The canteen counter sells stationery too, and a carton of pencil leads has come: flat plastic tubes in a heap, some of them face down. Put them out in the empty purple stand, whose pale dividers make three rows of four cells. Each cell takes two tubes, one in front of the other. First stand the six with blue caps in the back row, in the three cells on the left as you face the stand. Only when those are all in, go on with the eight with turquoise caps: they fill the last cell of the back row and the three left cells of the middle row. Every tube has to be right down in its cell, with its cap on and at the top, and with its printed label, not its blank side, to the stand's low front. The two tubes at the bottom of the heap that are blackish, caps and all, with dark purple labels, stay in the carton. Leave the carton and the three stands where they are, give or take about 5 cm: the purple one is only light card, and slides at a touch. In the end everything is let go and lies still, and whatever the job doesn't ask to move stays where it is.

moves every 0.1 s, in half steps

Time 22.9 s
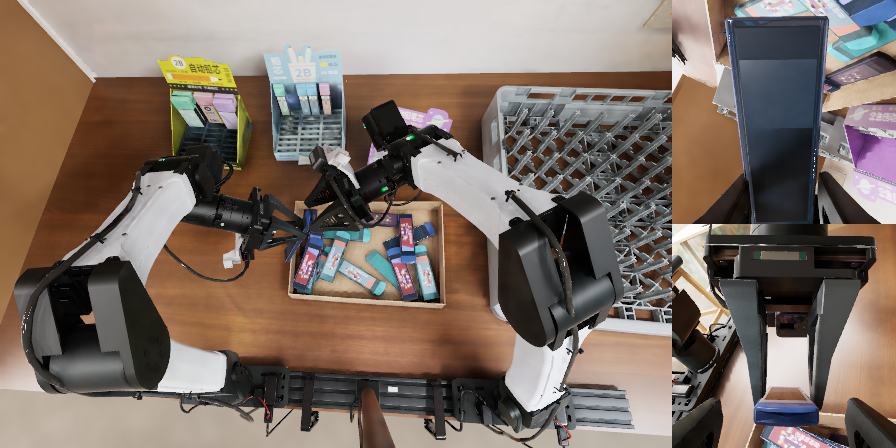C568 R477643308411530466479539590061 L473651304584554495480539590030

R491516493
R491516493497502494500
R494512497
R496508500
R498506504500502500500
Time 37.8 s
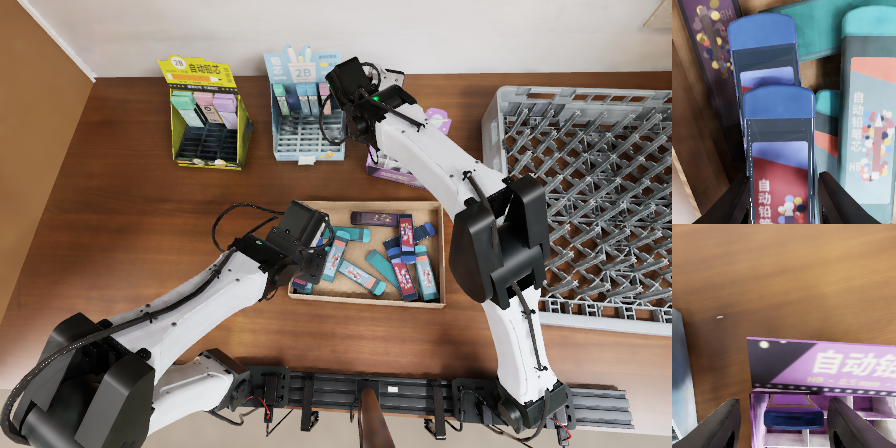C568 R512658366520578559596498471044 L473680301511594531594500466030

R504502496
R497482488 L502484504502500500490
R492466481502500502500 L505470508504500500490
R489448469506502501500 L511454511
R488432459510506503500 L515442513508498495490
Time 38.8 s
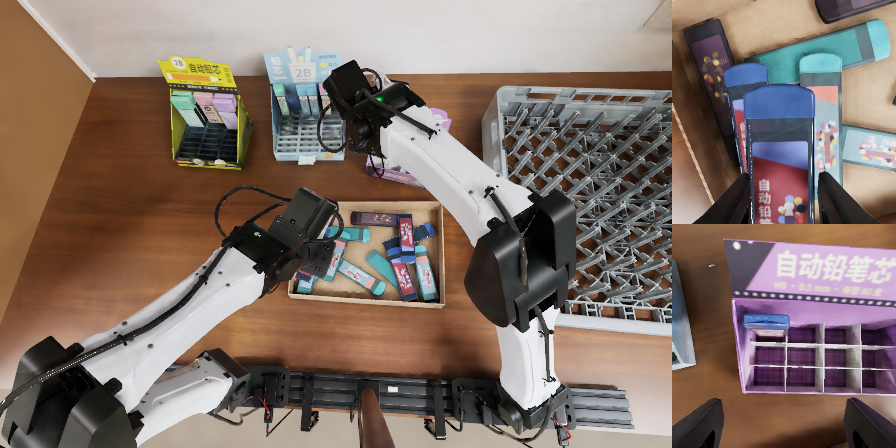C568 R512652351516586549596498471060 L478667303513592538592502461030

R499462450476502542500 L532466515540508502490
R501458450476504544500 L529476513539508505490
R497454448476504546500 L529478513539506507490
R495454442474502547500 L529480513539506507490
R495456442472502547500 L529480513539508509490
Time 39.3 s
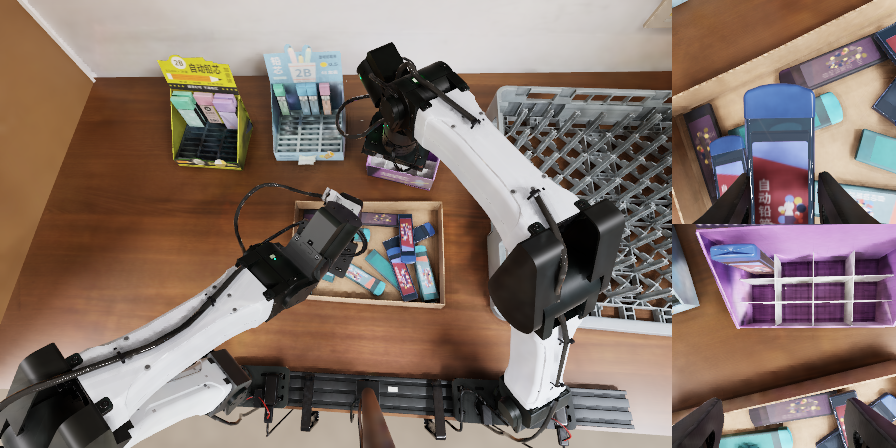C568 R516649341497596529593513466060 L489660307519579559589512456030

R495458440472502547500 L527482512539508509490
R495460440472502547500 L529482511539508510490
R494458438472502547500 L527486512539508512490
R492456438472502547500 L525490512537508513490
R488460457483500536500 L508502503525504514490
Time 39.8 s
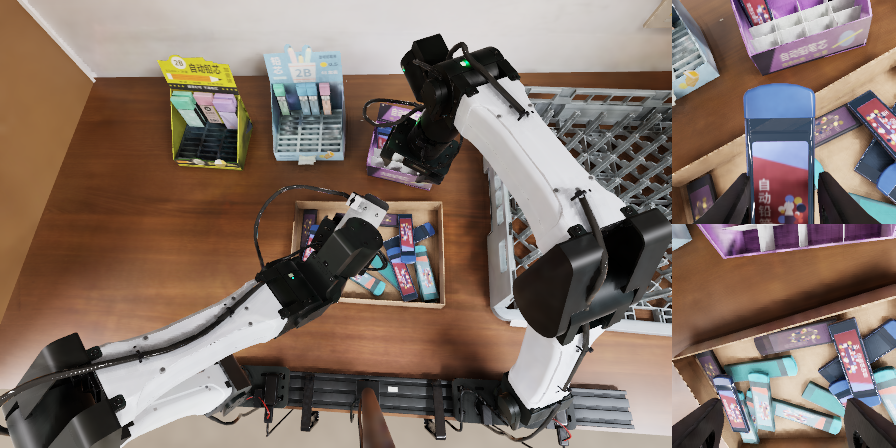C568 R519646331475596508587526458060 L498654311525561576585523453030

R484466461485500534500 L506506501521504514490
R482470461485498530500 L512502503523504512490
R486472461485498530500 L516500503523506510490
R488472473492498523500 L504508498515504511490
R486476477497498516500 L500508496513502511490
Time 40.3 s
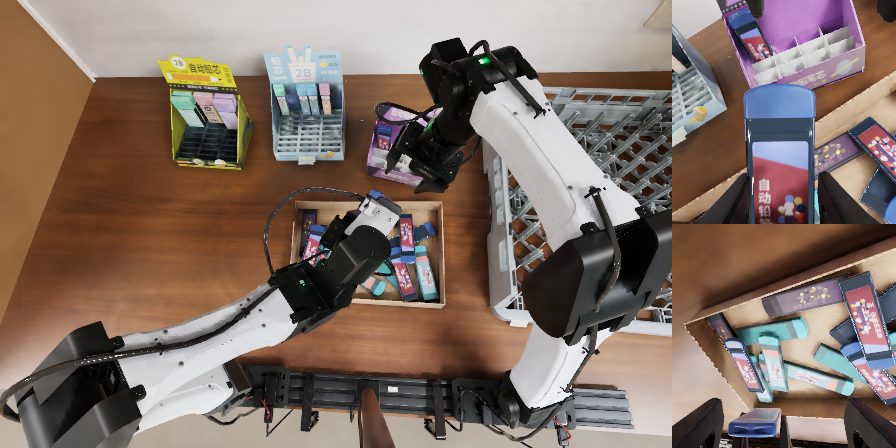C568 R518645325462592498582533453060 L502652313526551582583531454030

R484478477501498512500 L504508496513502509490
R484480479505498510500 L508506495513502509490
R482480482507498507500 L506508495513502509490
R484482481505498506500 L506506495513502507490
R482482482505500506500 L504508496511502507490
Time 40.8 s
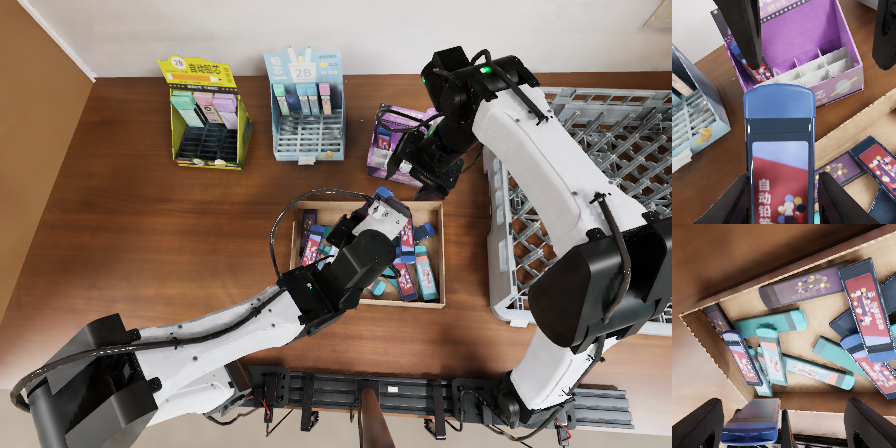C568 R518646323460592497582534453060 L506650315528544586582536455030

R481480486505500506500 L499512494507502507490
R483476490505500506500 L495514490505500506490
R485476491505500506500 L493514491
R487476493505500506500 L493514491
R487474493505500506500 L495512490
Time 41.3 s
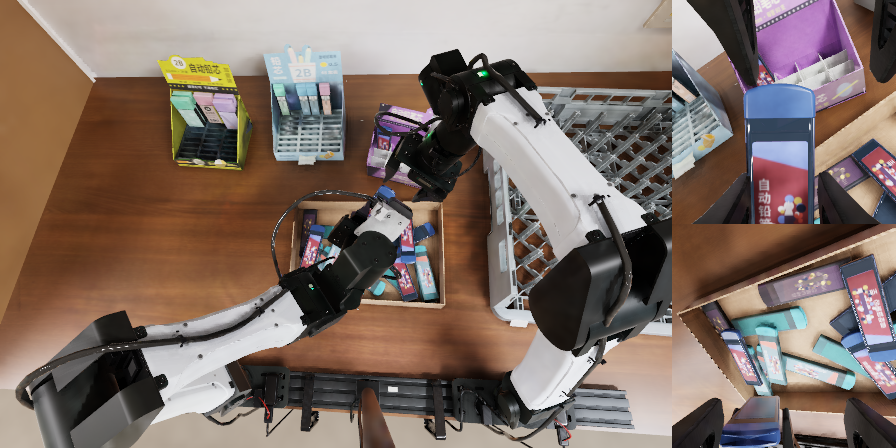C568 R517647322460592497582534453060 L506650315528542586581538455030

R487476491505500506500 L495512490
R487478493505500506500 L495510492500500504504
R491486495 L496506496500500502490
R496496498 L498502498500500500493
L500500498500500500493
